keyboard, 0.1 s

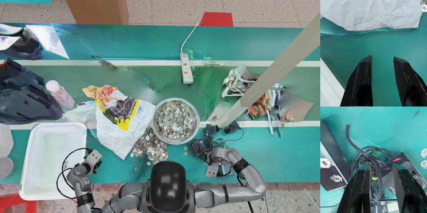R 262 1043 120, -3 100 -4, -97 -2 26, 24. L -288 1038 125, 28 84 47, 77 10 -63, 25. Camera 1149, 2 93 37, 100 -2 0

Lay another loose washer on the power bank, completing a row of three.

R> a17 f7 w5 i2 q1 j1 x1 L> d27 f9 s2 i1 e3 l2 x1
